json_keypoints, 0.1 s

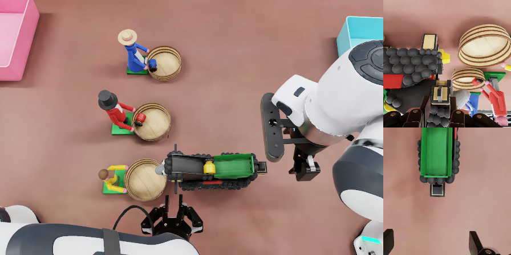R 187 -204 266, -1 1 -100, 100 6 -1, 88. L 82 60 180, 76 5 -65, -6 100 0, 25. Camera -4 -1 896, 36 3 -93, 3 -100 -2
{"right": {"points": [188.2, -204.9, 386.0, 133.8, -207.1, 266.3, 241.2, -200.6, 265.7]}, "left": {"points": [-9.6, 53.8, 257.5, 80.3, 81.8, 179.9, 83.0, 37.4, 179.8]}}

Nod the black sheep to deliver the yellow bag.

{"right": {"points": [189.2, -202.0, 387.2, 135.1, -203.9, 267.4, 242.4, -197.1, 267.1]}, "left": {"points": [-8.9, 55.8, 260.1, 81.5, 83.5, 182.9, 84.1, 39.7, 182.7]}}
